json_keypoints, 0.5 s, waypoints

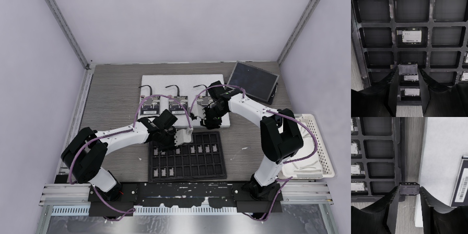R 297 -119 68, 1 45 -89, 100 7 5, 28. L 196 64 48, 6 -44 -89, -100 -6 -4, 28. Camera -168 15 963, 50 2 -87, 0 -100 -2
{"right": {"points": [295.4, -172.6, 175.5, 272.9, -120.3, 67.2, 320.4, -117.1, 69.4]}, "left": {"points": [188.6, 117.6, 154.8, 172.0, 62.9, 46.6, 219.5, 65.6, 48.4]}}

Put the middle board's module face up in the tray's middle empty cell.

{"right": {"points": [295.0, -172.5, 175.1, 277.1, -120.7, 66.8, 314.0, -118.2, 68.2]}, "left": {"points": [186.6, 106.6, 149.8, 175.1, 53.5, 41.3, 211.8, 55.5, 42.6]}}
